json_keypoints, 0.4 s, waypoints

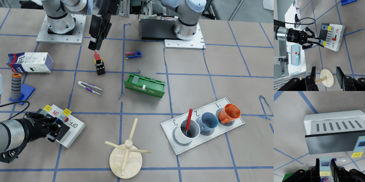R 650 -235 143, -49 29 -83, -57 -82 5, 25. L 456 -95 333, 64 -32 -70, -69 15 -70, 44. Camera 881 -1 772, -51 8 -86, 2 100 8
{"right": {"points": [708.0, -269.8, 242.4, 662.4, -216.6, 142.3, 636.7, -254.0, 144.5]}, "left": {"points": [379.3, -56.4, 416.9, 433.9, -89.9, 310.5, 478.2, -99.7, 355.6]}}

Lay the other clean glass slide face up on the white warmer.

{"right": {"points": [722.7, -269.4, 249.7, 676.2, -230.2, 145.8, 665.7, -247.7, 145.9]}, "left": {"points": [379.3, -56.4, 416.9, 433.7, -89.8, 310.4, 478.4, -99.8, 355.8]}}
